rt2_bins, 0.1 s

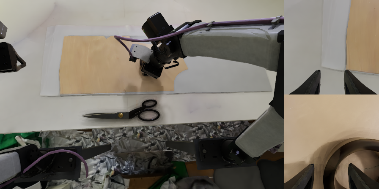R 319 -47 35, 13 32 -94, 92 -38 0, 41. L 285 352 167, 34 4 -94, 11 -99 0, 27. Camera 54 -1 555, 29 -4 -96, -6 -100 2

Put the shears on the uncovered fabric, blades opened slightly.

0 120 128 134 122 129 134 136 128 128 128 128 128 128 175
